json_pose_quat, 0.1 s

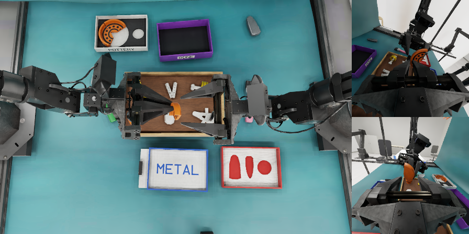R -6 -27 143, 0 100 0, 100 0 7, 51. L 7 14 135, 0 -99 -17, -94 -6 34, 4. Camera -128 -3 673, 20 0 -98, -2 -100 0
{"right": {"position": [-0.006, -0.027, 0.143], "rotation": [0.482, -0.482, -0.517, -0.517], "gripper": 0.051}, "left": {"position": [0.007, 0.014, 0.135], "rotation": [0.529, 0.627, -0.438, 0.367], "gripper": 0.004}}

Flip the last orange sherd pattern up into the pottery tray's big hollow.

{"right": {"position": [-0.005, -0.057, 0.141], "rotation": [0.442, -0.518, -0.557, -0.476]}, "left": {"position": [0.016, 0.025, 0.136], "rotation": [0.498, 0.623, -0.463, 0.386], "gripper": 0.000}}
